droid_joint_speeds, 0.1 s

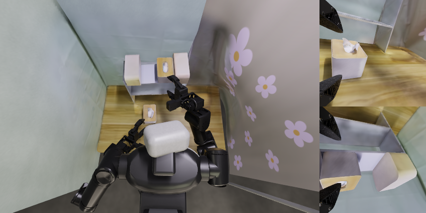R joints -15 -8 20 -140 64 17 83, 473 -19 404, 70 55 -46, 54 2 84, 92. L joints 46 30 -3 -123 -60 -13 -6, 293 129 104, 75 -54 -39, -48 -3 -88, 92. Camera 30 12 1263, 32 1 -95, 2 -100 -1

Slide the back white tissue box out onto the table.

[-0.35, -0.30, 0.19, 0.45, -0.37, 0.27, -0.46, 0.00, 0.00, 0.00, 0.00, 0.00, 0.00, 0.00, 0.00, 0.00]
